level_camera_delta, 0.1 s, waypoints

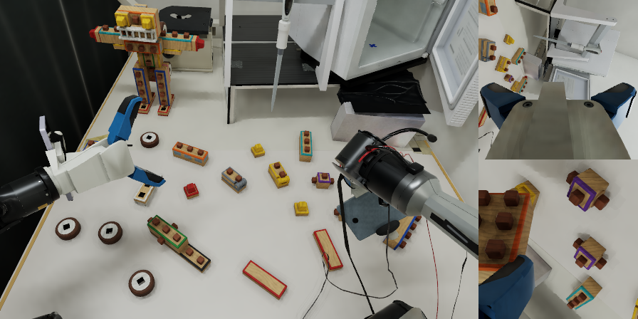R 302 543 458, 44 74 51, -76 61 -22, 59. L -137 452 446, 70 10 71, -16 -94 29, 90. Camera 705, 4 75 66, 100 -5 0

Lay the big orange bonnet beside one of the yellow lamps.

R481520503486470473459 L500501500500500501501
